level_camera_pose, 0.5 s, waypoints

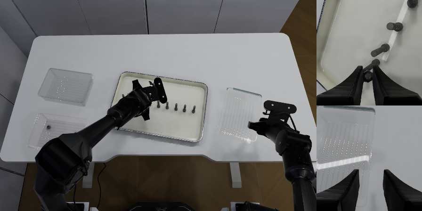R 344 748 291, 12 82 56, 98 0 -21, 29. L -75 799 413, -2 88 48, 28 46 -84, 12. Camera 869, -2 90 44, 100 2 0
R586687323512582556598500479029 L481700353498588548528546416012

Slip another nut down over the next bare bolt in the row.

R586687323512582556598500479030 L481701356497588547531546417000
